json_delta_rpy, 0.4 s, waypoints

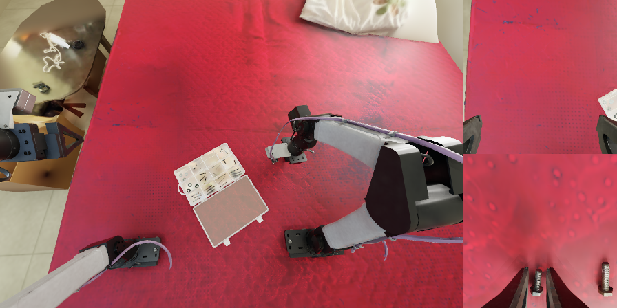R 300 -262 13, -6 9 -99, 99 15 -5, 14. L 277 360 302, 46 1 -89, 2 -100 0, 90. Camera 108 -32 633, 34 -2 -94, -5 -100 0

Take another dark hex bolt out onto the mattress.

{"right": {"position": {"x": 9.7, "y": 4.1, "z": 4.1}, "rotation": {"roll": 1.2, "pitch": -1.9, "yaw": 0.8}, "grip": 0.14}, "left": {"position": {"x": -0.1, "y": 0.0, "z": 0.0}}}
